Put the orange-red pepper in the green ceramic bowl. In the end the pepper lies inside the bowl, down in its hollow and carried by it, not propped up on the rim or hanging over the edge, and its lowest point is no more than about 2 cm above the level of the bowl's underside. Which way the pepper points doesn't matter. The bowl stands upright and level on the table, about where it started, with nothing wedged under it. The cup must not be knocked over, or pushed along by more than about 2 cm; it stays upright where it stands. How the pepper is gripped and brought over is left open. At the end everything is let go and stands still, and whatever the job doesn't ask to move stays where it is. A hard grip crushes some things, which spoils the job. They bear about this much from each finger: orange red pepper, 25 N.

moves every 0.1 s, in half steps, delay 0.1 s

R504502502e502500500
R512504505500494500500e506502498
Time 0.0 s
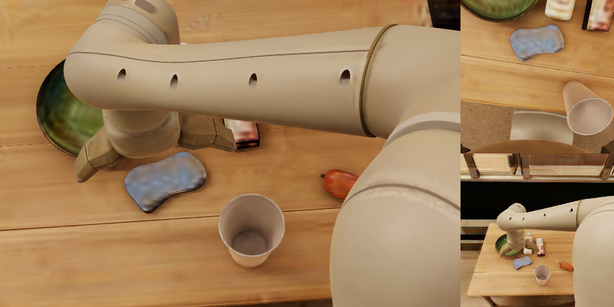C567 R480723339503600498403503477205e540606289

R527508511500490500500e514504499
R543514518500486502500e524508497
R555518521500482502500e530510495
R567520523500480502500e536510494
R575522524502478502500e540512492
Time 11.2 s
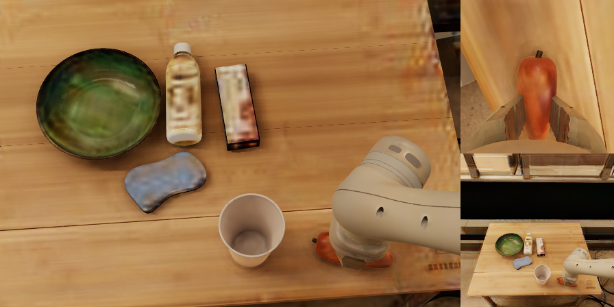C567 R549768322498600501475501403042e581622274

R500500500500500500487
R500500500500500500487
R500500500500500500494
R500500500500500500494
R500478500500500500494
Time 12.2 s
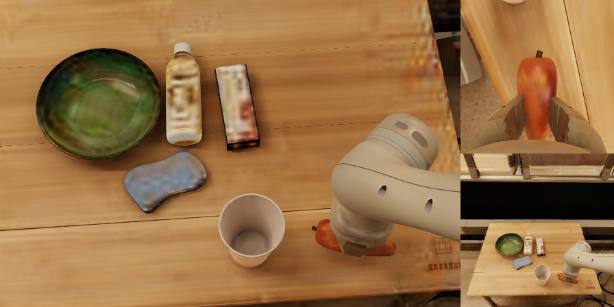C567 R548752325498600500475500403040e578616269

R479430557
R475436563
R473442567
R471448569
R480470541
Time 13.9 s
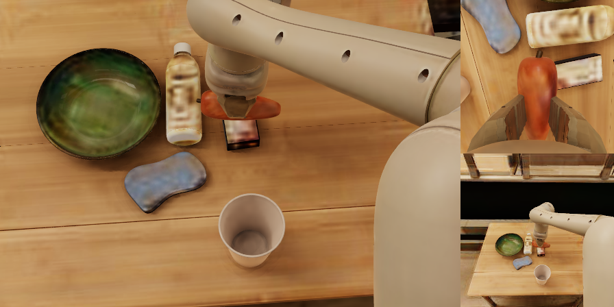C567 R494742376496600501497501400040e546629304

R271554551498472498500e329580590
R298550530500476498500e345572562
R343540512500482496500e376556540
R404526501500488496500e421534520
R460514498e468514506
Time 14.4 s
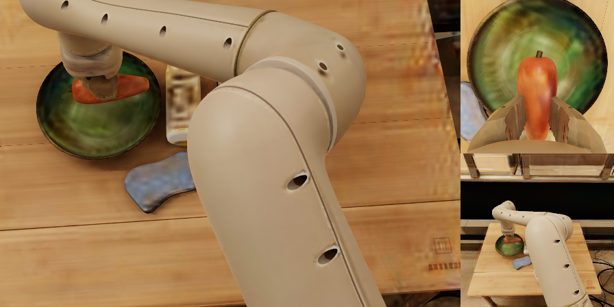C567 R451751384498600500515501401040e514644321

R494504500
hold
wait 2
R502510502
R502520502
R500526502
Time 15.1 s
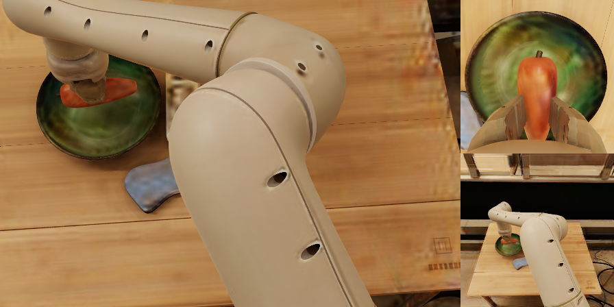C567 R450753384499600501516501401040e511646322

R500522500
R500520500
R500518500
R500518500
R500516500
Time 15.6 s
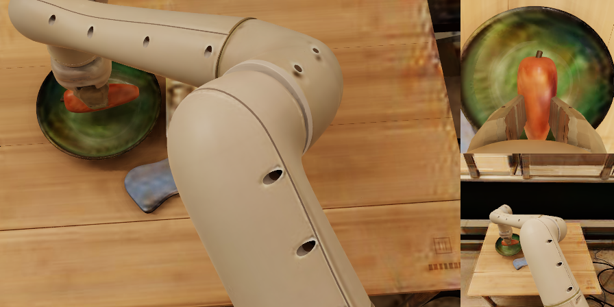C567 R450758384499600501516501401040e510649323

R498514500
R498512500
R498510500
R498510500
R498510500
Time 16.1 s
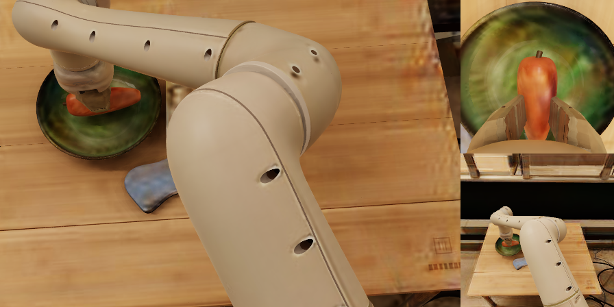C567 R451761384499600501516501401040e510650323

R498510500
R498508500
R496508500
R496508500
R496510500
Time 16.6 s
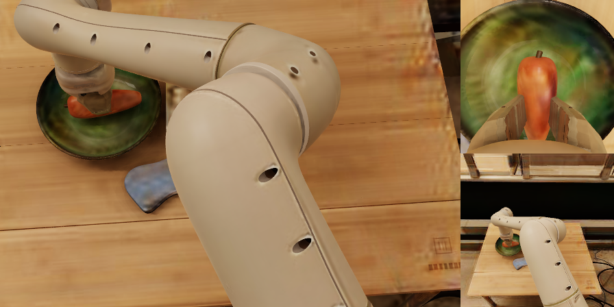C567 R451763384499600500516501401040e510651323

R498510500
R498508500
R498508500
R496508500
R496508500
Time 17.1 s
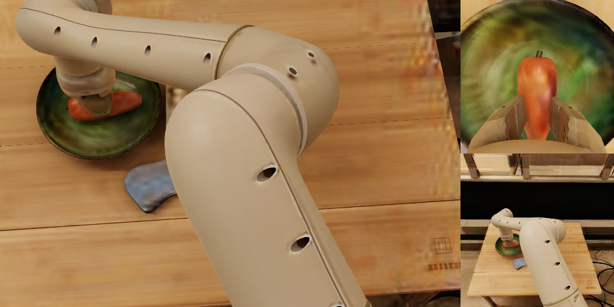C567 R451765384499600500516501401040e510652324

R496504500
hold
hold
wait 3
R500500500500500500540
R500500500500500500540
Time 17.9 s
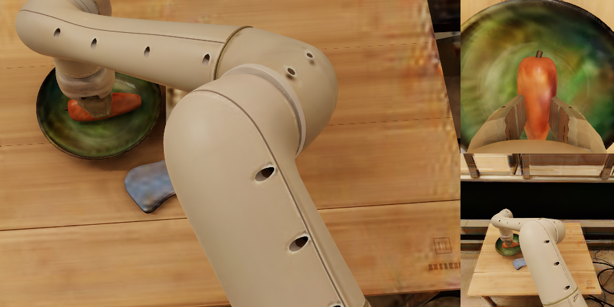C567 R450765384498600501516501401052e509653324

R500500500500500500540
R500500500500500500521
R500500500500500500508
hold
hold
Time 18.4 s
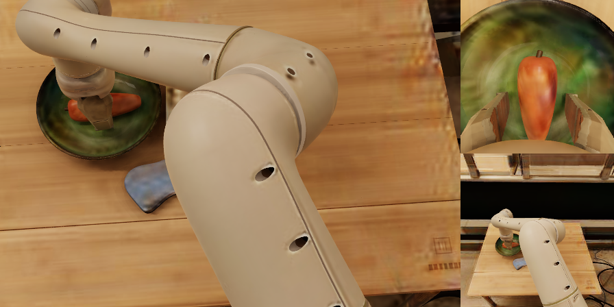C567 R450765384498600501516501401091e510651323

hold
R500478500
R500456500
R500420500
R500396500
R500384502
R502384504
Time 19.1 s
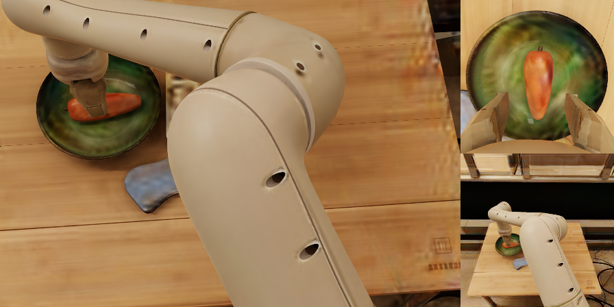C567 R450743384499600500516500401091e511644321

R502428504
R500474504
hold
hold
hold
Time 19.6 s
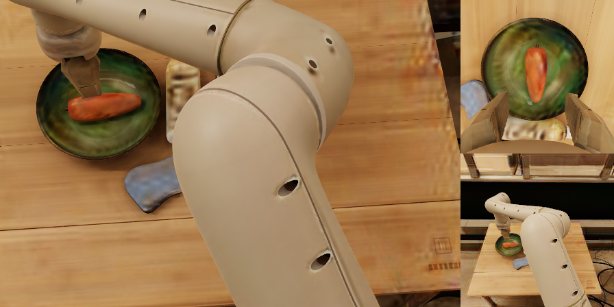C567 R450737385498600501516501401091e512639319

hold
hold
hold
hold
hold
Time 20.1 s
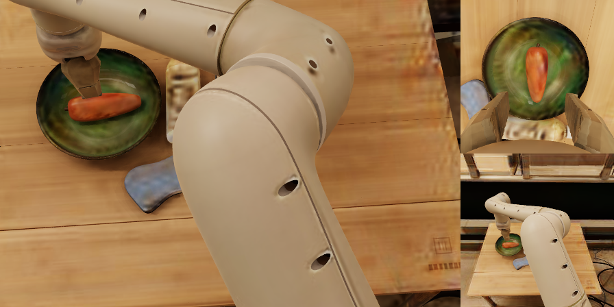C567 R450737384498600501516501401091e512639319

hold
hold
hold
hold
hold
